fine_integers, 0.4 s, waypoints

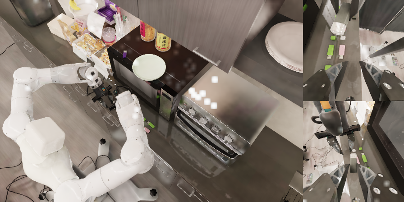R 455 102 119, 11 53 -84, 97 -23 -2, 18. L 434 176 41, 1 -50 -87, -100 -3 0, 32. Camera 123 -486 1242, 37 35 -86, 69 -72 0
45460,10177,11923,-21306,-16704,-6118,1796,43365,17624,4123,19608,-18986,5183,3199

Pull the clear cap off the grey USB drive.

44063,10917,5923,-19267,-18001,-6069,0,43411,17611,4210,19613,-18972,5190,3258
